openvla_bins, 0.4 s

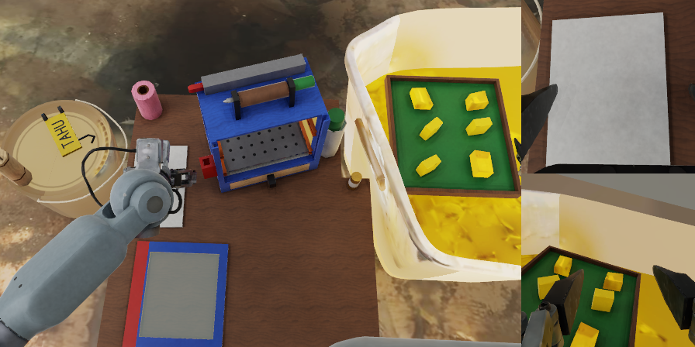R 504 -67 844, -14 -79 60, 95 -28 -15, 61. L -213 -5 1013, -9 -15 98, 99 3 10, 101. Camera 969, 0 -40 -92

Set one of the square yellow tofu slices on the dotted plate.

126 113 201 71 109 145 156 128 128 128 128 128 128 255
